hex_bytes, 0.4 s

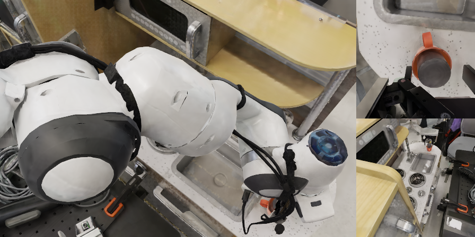R 264 855 238, 3 100 1, 54 -2 84, 71. Camera 913, 0 87 50, 100 0 0

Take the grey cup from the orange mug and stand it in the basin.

80C7F680F80880C7F3CB9
